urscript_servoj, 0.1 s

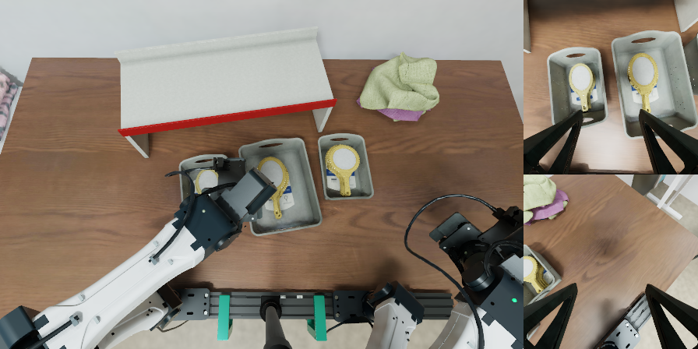R joints -46 39 47 -60 -1 -1, 142 -388 205, 44 -43 -79, -70 -72 1, 91. L joints -47 74 56 -50 -20 -44, 239 89 154, 49 0 -87, 3 -100 2, 76. Camera 65 34 792, 34 -1 -94, 1 -100 1
servoj([-0.7964, 0.6837, 0.8172, -1.0460, -0.0240, -0.0181]) # right
rq_move(1) # right
servoj([-0.8253, 1.2851, 0.9701, -0.8784, -0.3559, -0.7767]) # left
rq_move(42) # left

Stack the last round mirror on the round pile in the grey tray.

servoj([-0.6306, 0.9511, 0.7951, -0.9057, -0.3296, -0.5404]) # left
rq_move(17) # left
